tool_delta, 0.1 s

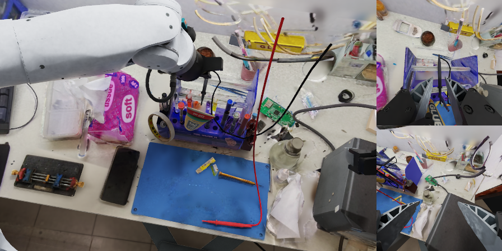R 345 526 171, -3 83 56, 100 -1 7, 82. L 31 601 370, 31 92 25, 95 -29 -13, 26. Camera 790, 0 92 39, 100 0 0

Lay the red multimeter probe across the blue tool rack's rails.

L498506495498501503501
